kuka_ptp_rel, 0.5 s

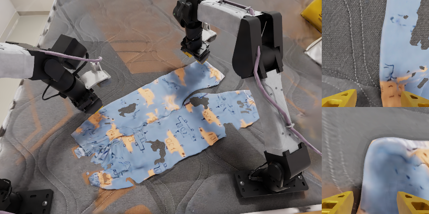R joints 20 144 131 -71 19 70, 496 -228 54, 19 -28 -94, -78 -62 2, 45. L joints -29 94 55 -32 8 23, 290 163 60, 21 -28 -94, -80 -60 0, 45. Camera -97 4 572, 56 -10 -82, -10 -99 5

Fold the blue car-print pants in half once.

R: PTP_REL {A1 -0.01, A2 1.00, A3 1.15, A4 -0.85, A5 -0.10, A6 0.40}
R: GRIP(44.6)
L: PTP_REL {A1 0.11, A2 0.52, A3 -0.28, A4 0.76, A5 0.40, A6 0.39}
